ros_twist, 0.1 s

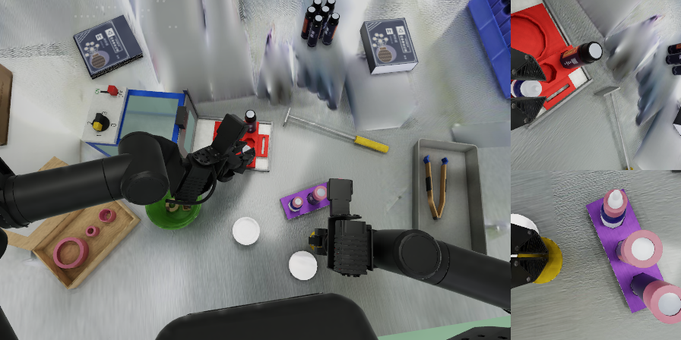R 192 -171 78, 6 0 -100, -13 -99 0, 5. L 434 8 109, 48 -43 -77, -67 -74 0, 21. Camera 176 -2 830, 27 -1 -96, -5 -100 0

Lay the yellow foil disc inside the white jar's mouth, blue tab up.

right_twist: {linear: {x: 0.007, y: 0.119, z: 0.040}, angular: {x: 0.00, y: -0.02, z: -0.36}}
right_gripper: {position: 0.000}
left_twist: {linear: {x: 0.001, y: 0.002, z: -0.029}, angular: {x: 0.00, y: 0.00, z: 0.00}}
left_gripper: {position: 0.013}
